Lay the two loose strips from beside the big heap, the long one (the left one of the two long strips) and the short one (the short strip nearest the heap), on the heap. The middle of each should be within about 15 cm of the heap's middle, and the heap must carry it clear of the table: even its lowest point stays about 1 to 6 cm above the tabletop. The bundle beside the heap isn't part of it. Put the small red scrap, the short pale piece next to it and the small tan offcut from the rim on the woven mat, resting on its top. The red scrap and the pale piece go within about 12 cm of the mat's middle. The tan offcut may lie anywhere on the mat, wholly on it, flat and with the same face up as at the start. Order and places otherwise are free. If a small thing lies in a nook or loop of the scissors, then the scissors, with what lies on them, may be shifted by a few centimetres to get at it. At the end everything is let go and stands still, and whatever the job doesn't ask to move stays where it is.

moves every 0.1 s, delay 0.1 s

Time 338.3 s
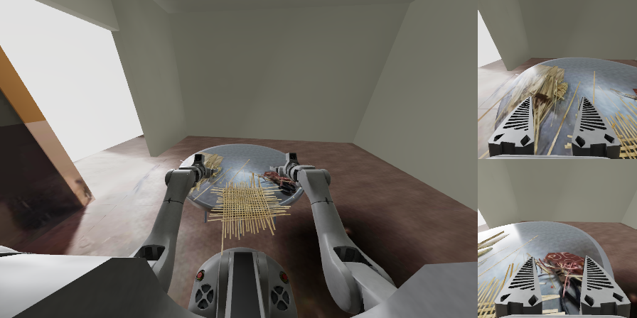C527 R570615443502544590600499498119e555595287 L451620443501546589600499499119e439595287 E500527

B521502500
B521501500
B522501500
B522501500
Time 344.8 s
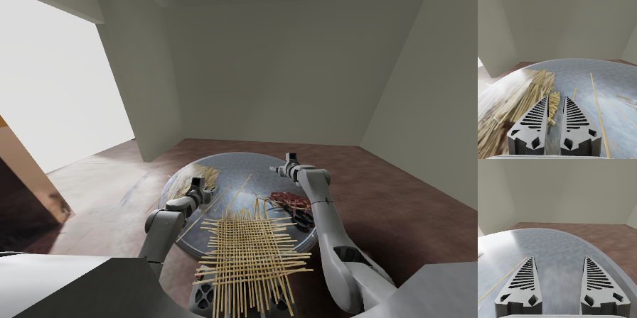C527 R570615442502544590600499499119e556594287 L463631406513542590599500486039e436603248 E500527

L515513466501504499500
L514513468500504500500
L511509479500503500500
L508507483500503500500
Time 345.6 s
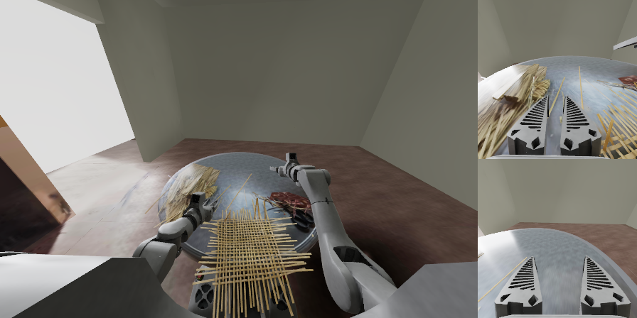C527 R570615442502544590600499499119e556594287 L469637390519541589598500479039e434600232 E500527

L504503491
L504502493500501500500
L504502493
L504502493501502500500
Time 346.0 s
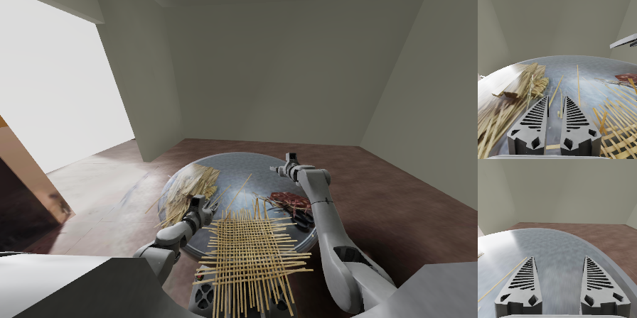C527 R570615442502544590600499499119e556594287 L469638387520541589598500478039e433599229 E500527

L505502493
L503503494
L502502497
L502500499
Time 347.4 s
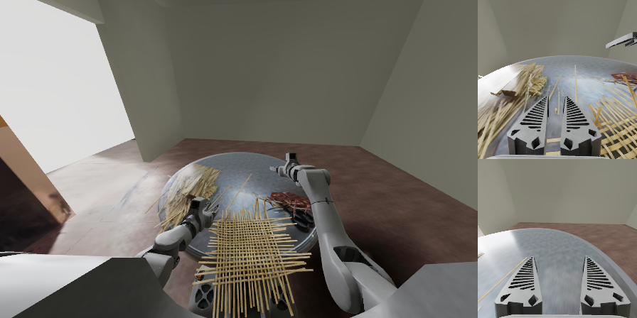C527 R570615442502544590600499499119e556594287 L471639386521540589597500477038e433599228 E500527

L506510524500501500495
L506509524500501500495
L504505517500501500495
L504504514501501500495
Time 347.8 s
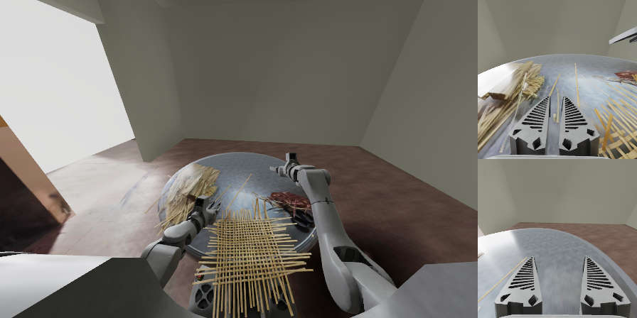C527 R570615442502544590600499499119e556594287 L473643393522541588597500475029e433601235 E500527

L504505513500501500495
L504506512500501499495
L502505508
L501506503
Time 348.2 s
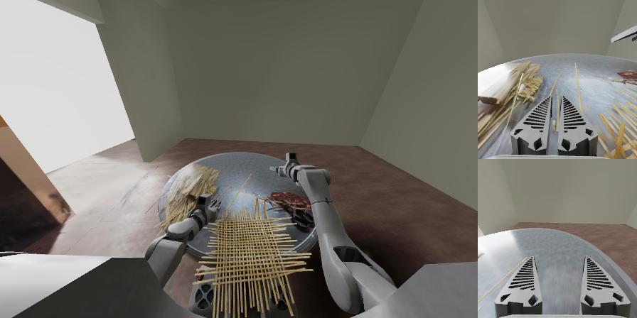C527 R570615442502544590600499499119e556594287 L474645398523541588597500474022e433602240 E500527

L501505500
L500504498
L500505496
L500506495
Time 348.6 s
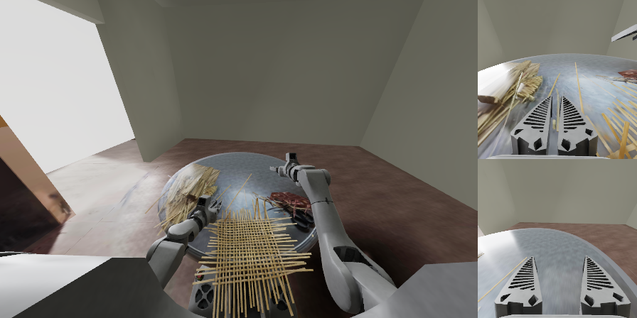C527 R570615442502544590600499499119e556594287 L474647397524540589597500474022e433602240 E500527

L499506495
L498507495
L498507496499500500495
L498507497498499500495
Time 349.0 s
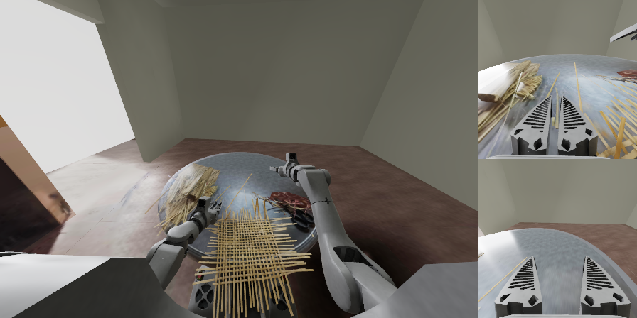C527 R570615442502544590600499499119e556594287 L475647397524539589596500473019e433601238 E500527

L497507498498499500495
L497507498498499500495
L497507498499499500495
L497507498499499500495
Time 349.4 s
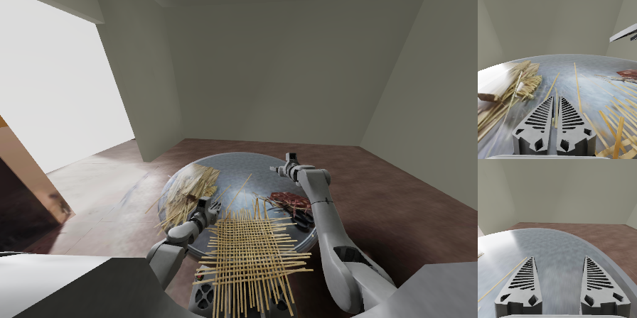C527 R570615442502544590600499499119e556594287 L475647397524539589597500474011e433601238 E500527

L497507498498500500495
L498507498498500500495
L498507498
L497506498
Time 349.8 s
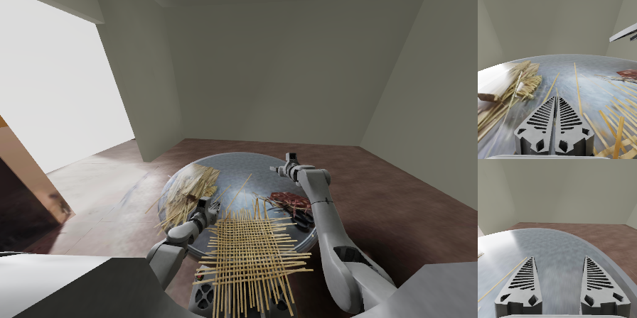C527 R570615442502544590600499499119e556594287 L475647397524539589596500474003e433601238 E500527

L497506498
L498506498
L498506498498499500509
L497506498
L497506498
L498506498
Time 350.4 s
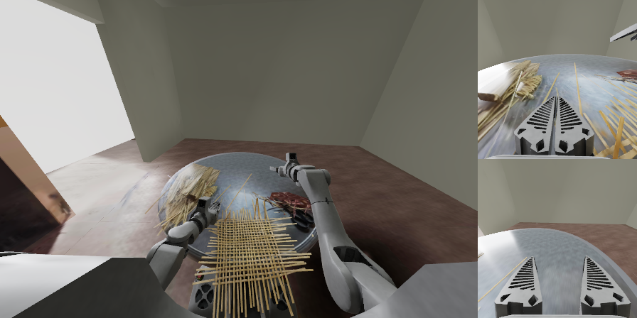C527 R570615442502544590600499499119e556594287 L475647396524539589597500474003e434601238 E500527

L498506498
L497506498
L497506498
L498506498
L498501498499500500507
L498495498
L498481499
L498467501
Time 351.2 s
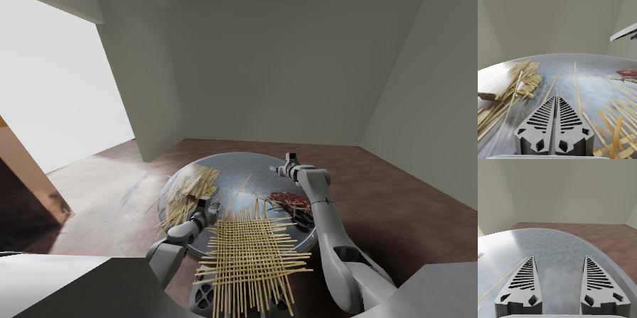C527 R570615442502544590600499499119e556594287 L475645396524541588597500474003e433601238 E500527

L493460504
L490458508
L480470516501496500500
L472482522501492500500
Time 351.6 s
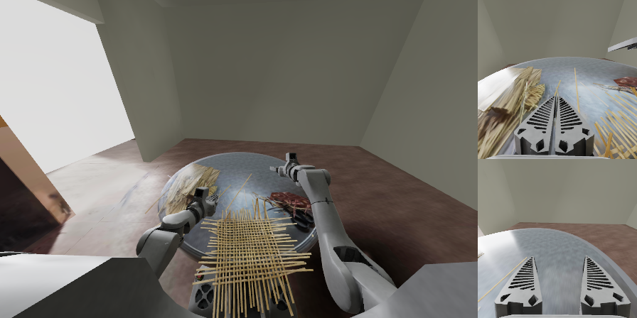C527 R570615442502544590600499499119e556594287 L472633397523541588597500475003e433601240 E500527

L469489523500491499500
L468493523500491499500
L467495524501491500500
L468496524501492500500
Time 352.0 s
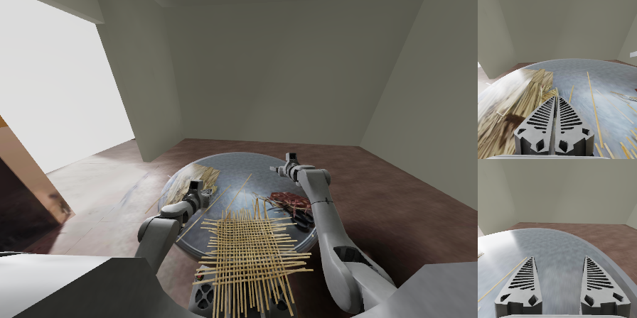C527 R570615442502544590600499499119e556594287 L460630406512541590599500487003e435603247 E500527

L466496525501492500500
L465495525501491500500
L466495524501491500500
L466495524501492500500
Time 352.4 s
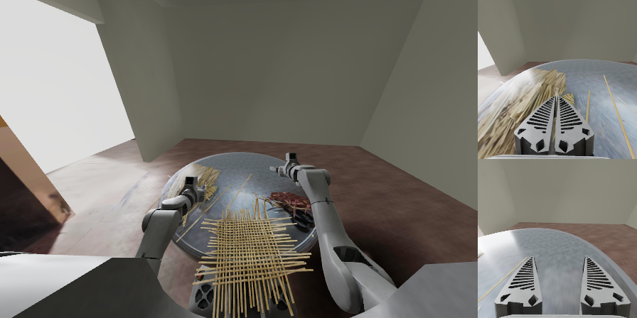C527 R570615442502544590600499499119e556594287 L449630414503541591600500497003e437603254 E500527

L465495525500492500500
L466495524501492500500
L478495516501495500500
L482500512501495500500
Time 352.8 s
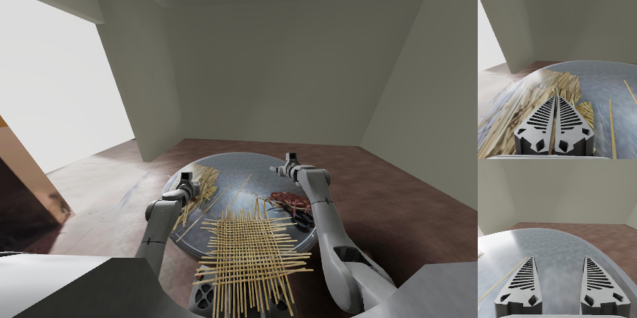C527 R570615442502544590600499499119e556594287 L437630422494542591600500507003e438602262 E500527

L481503512501495500500
L481504512500496500500
L483502511500496500500
L486500508501497500500
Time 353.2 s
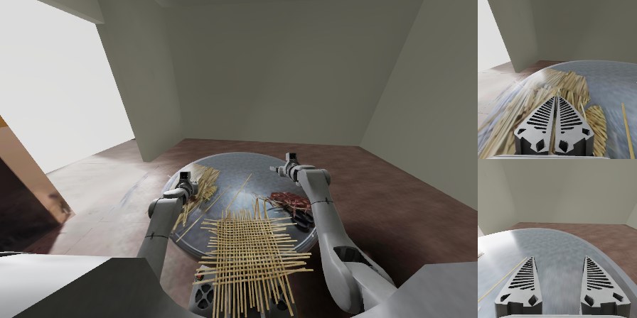C527 R570615442502544590600499499119e556594287 L432633426490542590599501511003e438602265 E500527

L491502504
L494504502
L496505501
L496505500
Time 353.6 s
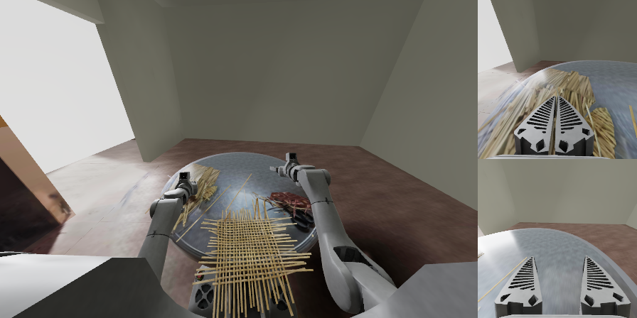C527 R570615442502544590600499499119e556594287 L431635427488541590599501512003e438601266 E500527

L496505500
L496506500
L496505500
L496502500
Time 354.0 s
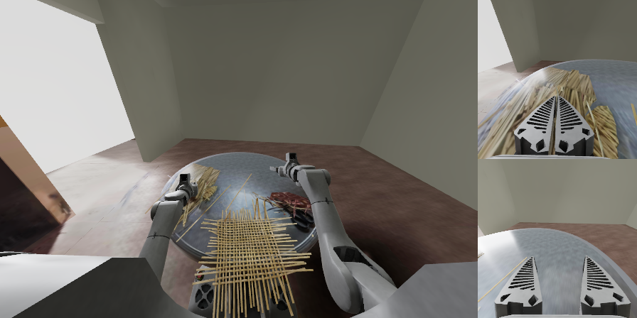C527 R570615442502544590600499499119e556594287 L431637427488541590599501513003e438602266 E500527

L496501500
L496501500
L496501500
L496500500
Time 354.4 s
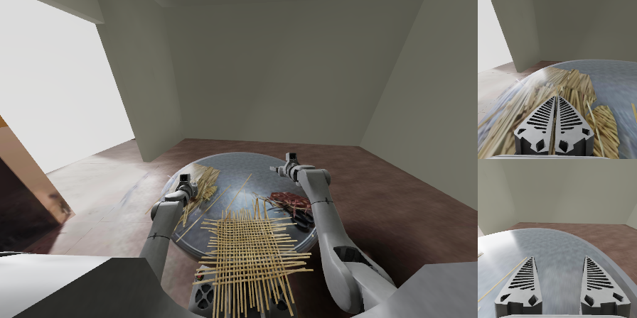C527 R570615442502544590600499499119e556594287 L430637428488541590599501513003e438602266 E500527

L497500499
hold
hold
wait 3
L500500500500500500519
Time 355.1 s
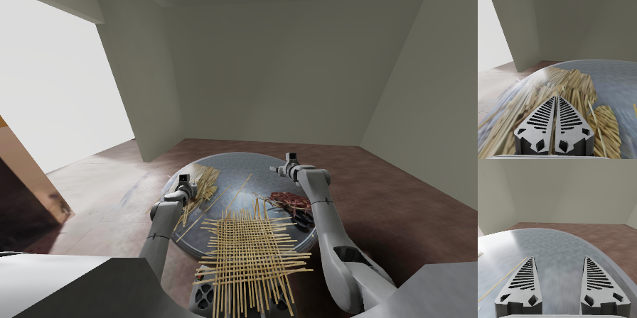C527 R570615442502544590600499499119e556594287 L430637427488541590599500513003e438602266 E500527

L500500500500500500519
L501500501500500500513
hold
hold
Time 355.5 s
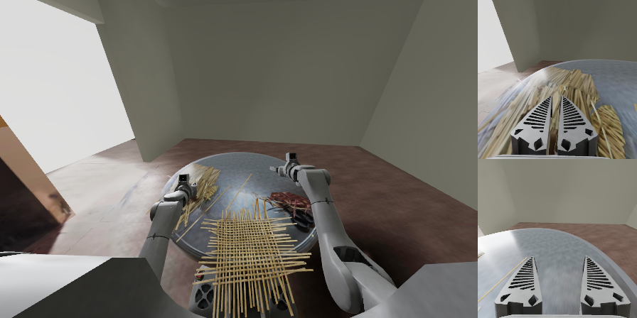C527 R570615442502544590600499499119e556594287 L429637427487541590599501513021e438601266 E500527

hold
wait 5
L502489500499504500500
L502478499498507500500
L507480487497510500500
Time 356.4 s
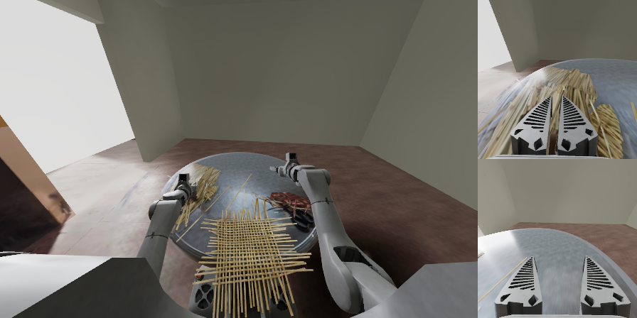C527 R570615442502544590600499499119e556594287 L430635427491543590600501510022e436601265 E500527

L512488475497512501500
L512498473497511501500
L511503472497509501500
L514504469497509501500
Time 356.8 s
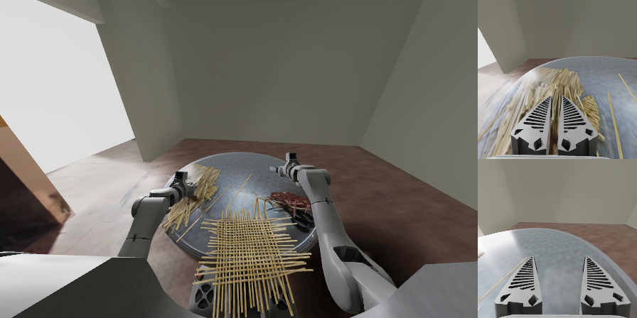C527 R570615442502544590600499499119e556594287 L436632418505547588600502493022e428600260 E500527

L516506466497510500500
L509504479498506500500
L509505479498506501500
L515504473498508500500
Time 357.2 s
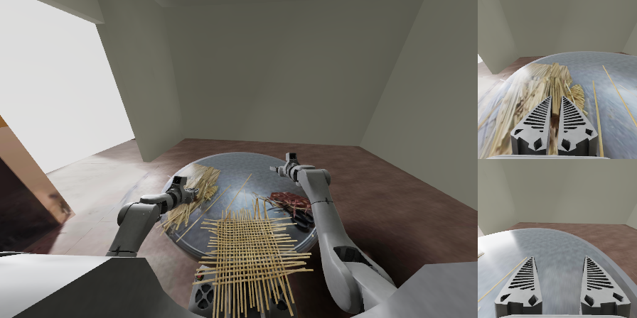C527 R570615442502544590600499499119e556594287 L441633408514550586598502482022e423598252 E500527

L517506466497510500500
L509504478498506500500
L510504479498506501500
L515504473498508500500
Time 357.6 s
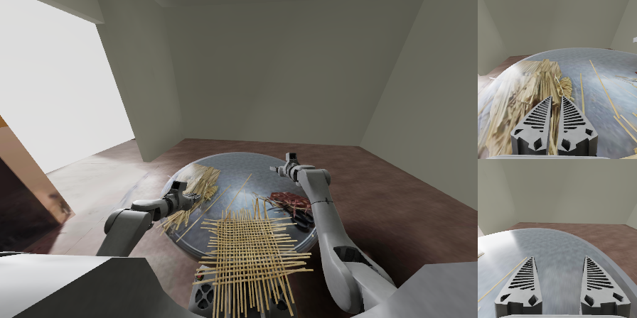C527 R570615442502544590600499499119e556594287 L447635398523552582596502472022e418596245 E500527

L516505469497509500500
L510503479498506500500
L508502483499505501500
L509501484499505500500
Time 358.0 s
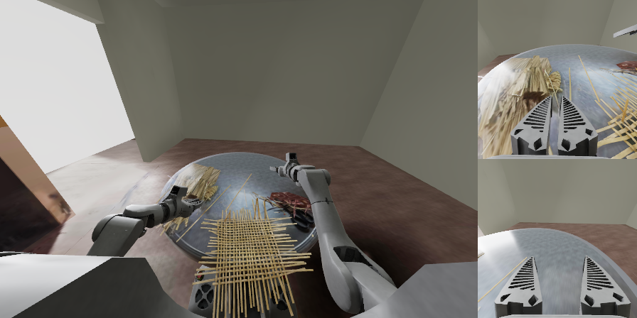C527 R570615442502544590600499499119e556594287 L451637388530555578593501463022e415594240 E500527

L509501485499505500500
L507500488499504500500
L506499490500503500500
L504499492500503500500
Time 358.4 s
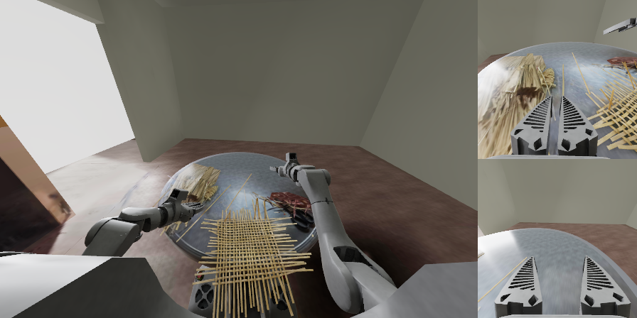C527 R570615442502544590600499499119e556594287 L454638384534556575591501458022e413592238 E500527

L504499493
L504498495500502500500
L504498495
L504498495500502500500
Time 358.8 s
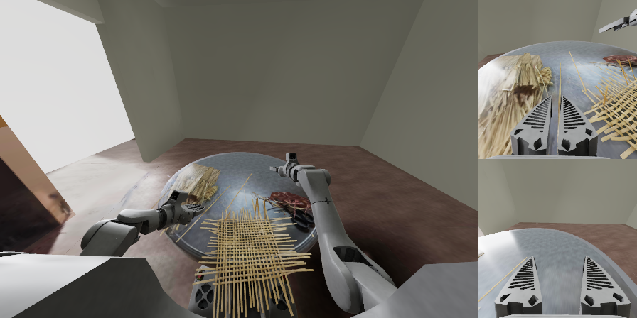C527 R570615442502544590600499499119e556594287 L455639381536557574590501456022e412592236 E500527

L504498495
L502498498
L501498499
L501497500
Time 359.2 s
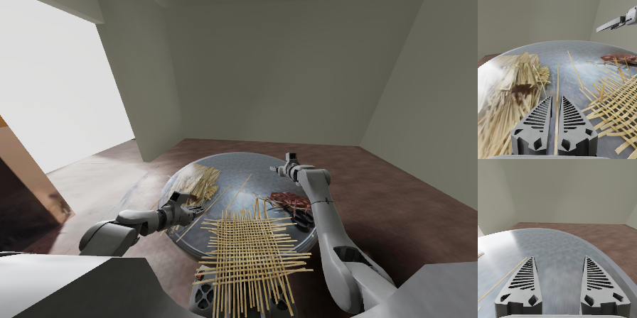C527 R570615442502544590600499499119e556594287 L456639379537557573589501455022e412591235 E500527

L501497501
L501497501
L500497501
L500498501
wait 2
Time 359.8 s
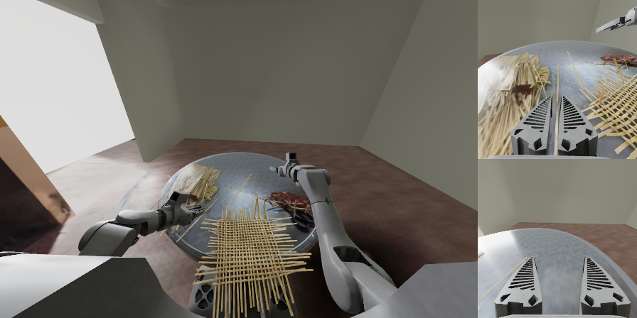C527 R570615442502544590600499499119e556594287 L456639379537557573589501455022e412591236 E500527

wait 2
L504503509
L508508518500501500500
L512511523
L510510524
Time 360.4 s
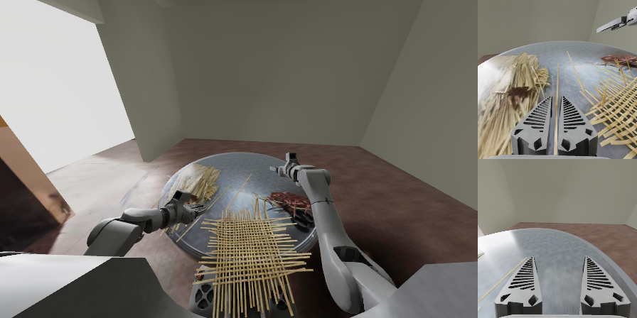C527 R570615442502544590600499499119e556594287 L459641384538557573589500454022e412592240 E500527

L506505515
L505505513500500500500
L506508514
L506508514
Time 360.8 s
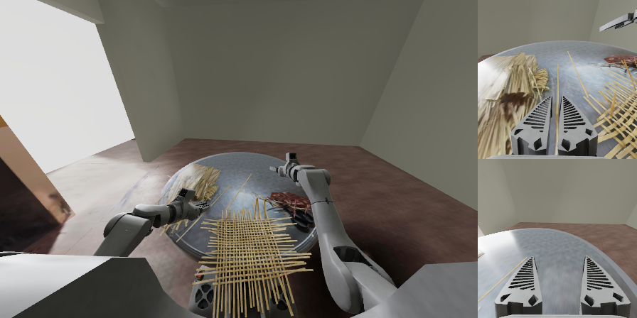C527 R570615442502544590600499499119e556594287 L461643390538557573589499454022e413593245 E500527

L504504509
L503506505
L503508504
L501509501
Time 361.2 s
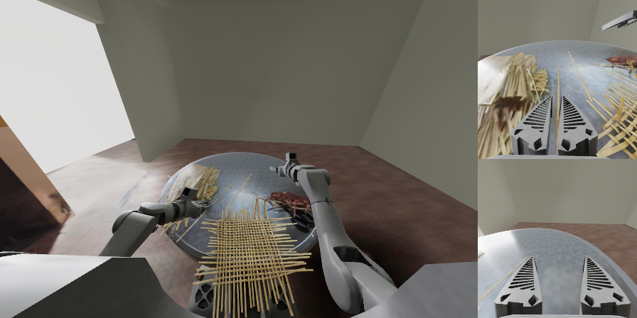C527 R570615442502544590600499499119e556594287 L463645393538557573589499454022e414594249 E500527

L500507498
L499507495
L498508494
L497508495
